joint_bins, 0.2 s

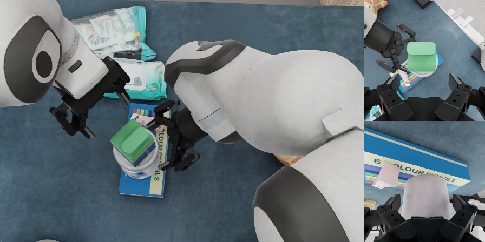R joints 21 1 5 -159 75 134 -16, 264 9 100, -25 66 -71, -94 -34 1, 85. L joints -10 -34 -6 -155 -25 110 84, 277 89 272, -24 -29 -93, -74 68 -2, 80. Camera 21 -49 1027, 31 0 -95, 1 -100 0

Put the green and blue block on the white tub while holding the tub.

122 121 118 129 108 119 135 255 134 127 136 129 136 124 136 239
